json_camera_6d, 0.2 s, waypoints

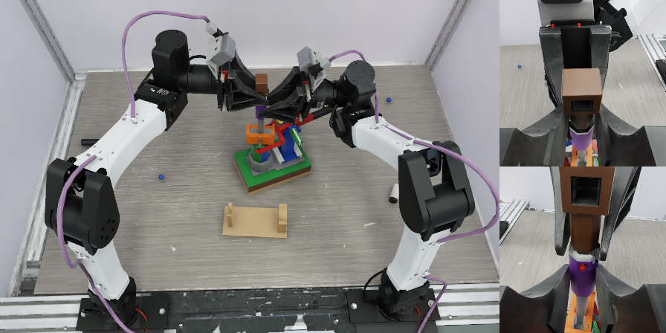R 30 -129 856, -99 5 -11, -9 -88 46, 24. L 27 -150 817, 100 4 -1, -5 88 -48, 25. Camera 959, -1 -51 -86
{"right": {"position": [0.030, -0.129, 0.856], "rotation": [0.072, -0.470, -0.880, -0.090, -0.882, 0.463], "gripper": 0.024}, "left": {"position": [0.027, -0.150, 0.817], "rotation": [0.010, -0.481, -0.877, -0.045, 0.876, -0.480], "gripper": 0.025}}

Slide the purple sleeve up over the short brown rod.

{"right": {"position": [0.030, -0.124, 0.862], "rotation": [0.070, -0.467, -0.881, -0.045, -0.884, 0.465], "gripper": 0.018}, "left": {"position": [0.026, -0.146, 0.820], "rotation": [0.016, -0.497, -0.867, -0.048, 0.866, -0.498], "gripper": 0.009}}
